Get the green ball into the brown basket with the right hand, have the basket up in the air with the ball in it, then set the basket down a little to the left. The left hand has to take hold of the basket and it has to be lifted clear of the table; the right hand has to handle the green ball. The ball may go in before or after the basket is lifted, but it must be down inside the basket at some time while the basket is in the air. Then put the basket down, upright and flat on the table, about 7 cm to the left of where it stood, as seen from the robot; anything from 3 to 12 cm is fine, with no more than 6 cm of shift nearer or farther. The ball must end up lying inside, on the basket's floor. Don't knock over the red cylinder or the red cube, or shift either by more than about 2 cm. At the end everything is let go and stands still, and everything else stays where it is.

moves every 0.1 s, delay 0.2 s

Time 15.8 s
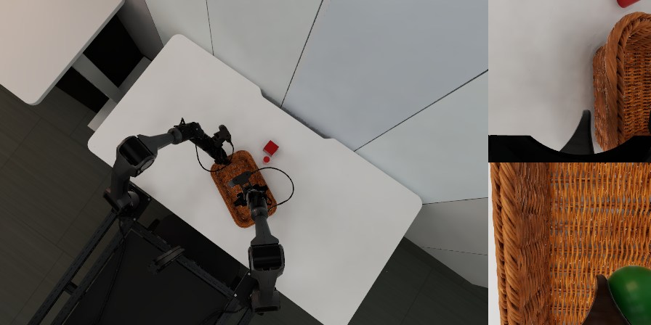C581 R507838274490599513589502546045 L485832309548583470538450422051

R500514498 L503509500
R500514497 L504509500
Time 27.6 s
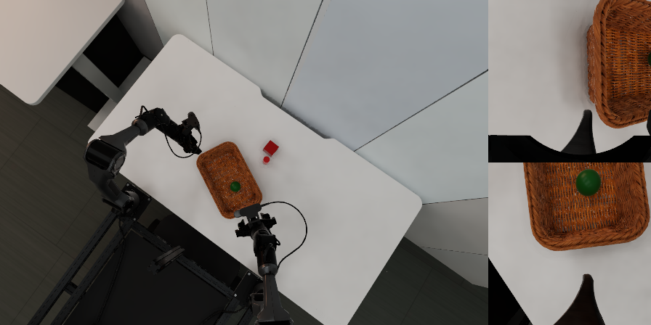C581 R510808250487594533595502531064 L457819319548583471538451422049

hold
hold
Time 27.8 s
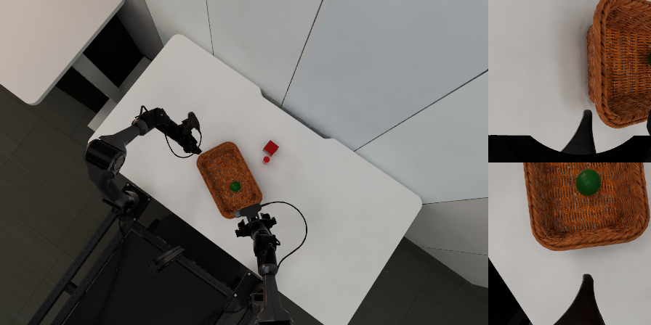C581 R510808250487594533595502531064 L457819319548583471538451422049

hold
hold
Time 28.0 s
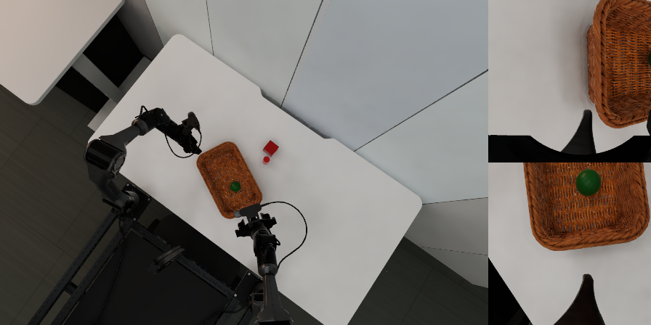C581 R510808250487594533595502531064 L457819319548583471538451422049

hold
hold
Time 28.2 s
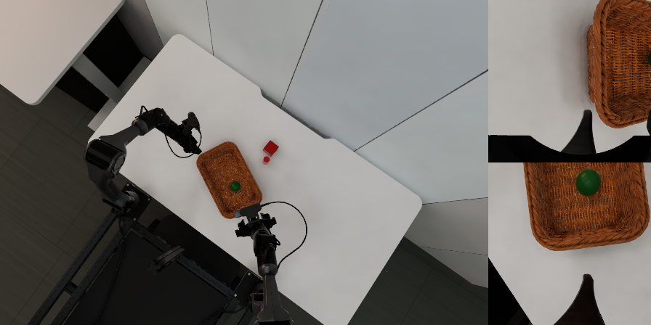C581 R510808250487594533595502531064 L457819319548583471538451422049

done
